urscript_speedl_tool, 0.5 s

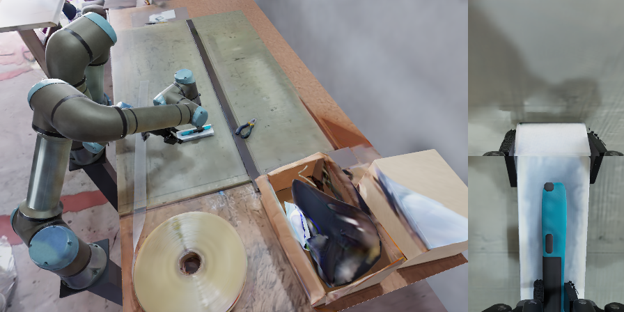R -169 951 892, 9 100 3, -30 0 95, 19. L -269 977 860, 63 75 21, -31 -1 95, 61. Camera 998, 0 80 60, 100 0 0

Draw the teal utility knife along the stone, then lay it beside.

speedl(in_tool([-0.055, -0.001, 0.006, 0.00, -0.06, 0.02]), a=5) # right
rq_move(255) # right
speedl(in_tool([0.000, 0.000, 0.000, 0.00, 0.00, 0.00]), a=5) # left
rq_move(197) # left
